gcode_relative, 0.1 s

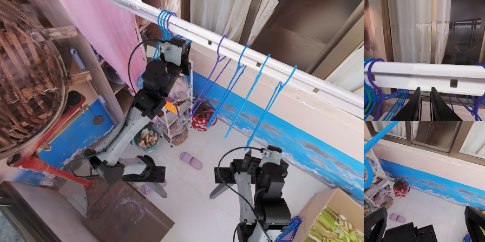R 25 -277 1312, 84 -28 -47, -27 -96 9, 98. L 328 21 1567, 89 -42 17, -43 -90 0, 14. Camera -199 15 2034, 45 3 -89, 2 -100 -2

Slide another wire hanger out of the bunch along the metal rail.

T1 G91 G1 X0.0 Y0.0 Z0.0 A0.0 B0.0 C0.0 S98.2
T2 G91 G1 X14.7 Y21.8 Z0.3 A-0.1 B0.1 C0.6 S14.2
